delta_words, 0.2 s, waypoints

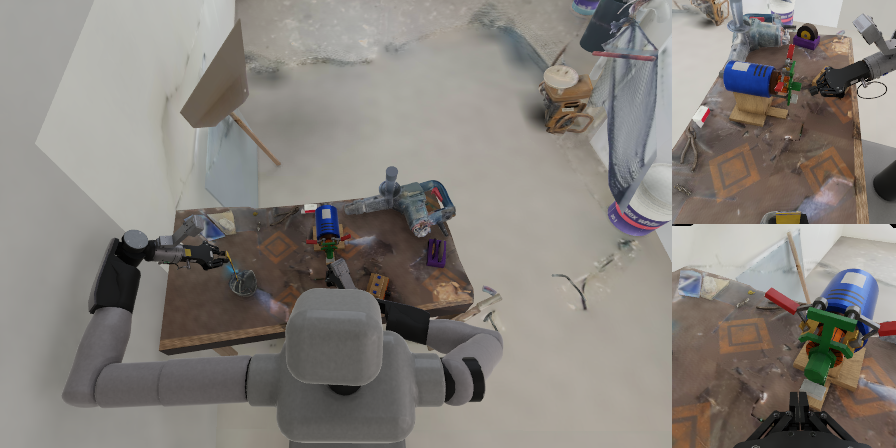R -51 1162 533, -46 37 81, 87 -1 50, 0. L -374 1014 503, 66 71 24, 34 1 -94, 21. Camera 1292, -2 85 52, 100 3 0

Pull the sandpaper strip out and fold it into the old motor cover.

R right 0 tipnear 1 tipleft 1 L down 1 tipaway 0 close 11
